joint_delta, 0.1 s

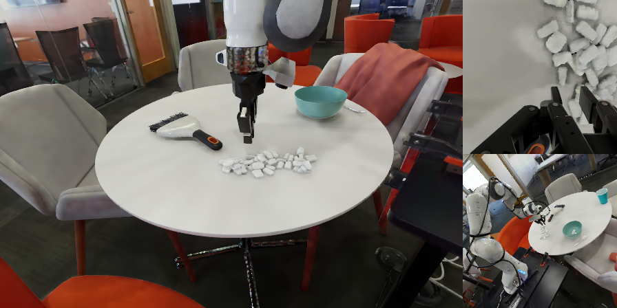R joints 10 41 10 -117 -18 157 3, 535 216 67, 0 0 -100, -49 87 0, 27. Camera 184 625 371, 60 -58 -55, -73 -68 -7

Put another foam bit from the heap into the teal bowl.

R505521492504493519505499
